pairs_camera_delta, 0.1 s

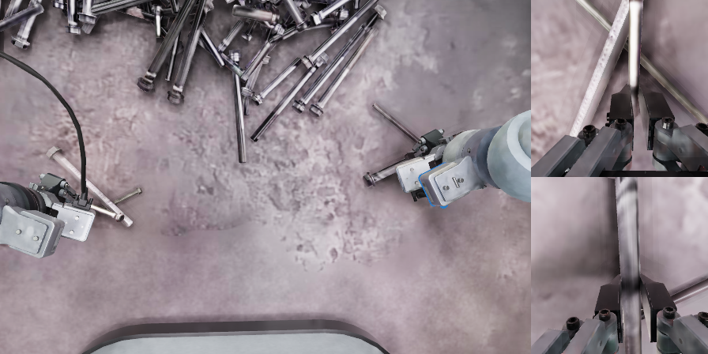R 257 -29 706, -9 -3 100, -43 -90 -7, 15. L -305 44 661, 5 2 100, -33 94 0, 8. Camera 702, 9 3 -100

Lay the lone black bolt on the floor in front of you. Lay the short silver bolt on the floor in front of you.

R: position x=+3 y=+1 z=-26 rotation rx=+0.0 ry=-0.1 rz=+0.1 grip=-15 | L: position x=+2 y=+1 z=-26 rotation rx=+0.1 ry=+0.0 rz=-0.2 grip=-8
